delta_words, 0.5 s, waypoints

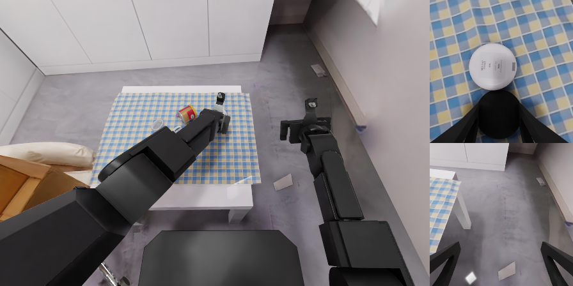R 285 527 387, 7 54 84, 99 -14 0, 99. L 12 630 452, 13 86 50, 96 1 -28, 46. Base. Camera 647, 0 87 50, 100 0 0

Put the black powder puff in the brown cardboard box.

R right 0 tipaway 0 open 1 L left 2 up 73 near 16 tipaway 0 close 1
